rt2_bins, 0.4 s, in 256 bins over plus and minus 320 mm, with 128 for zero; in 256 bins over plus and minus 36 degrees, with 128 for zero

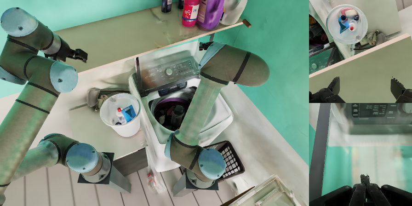R 812 -321 -188, 80 39 -45, -43 90 1, 1. L 369 331 65, 47 0 -88, 1 100 0, 88. Camera -175 -47 603, 53 3 -85, 5 -100 -1

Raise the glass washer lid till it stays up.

0 129 128 128 128 128 128 255 128 128 128 128 128 128 0
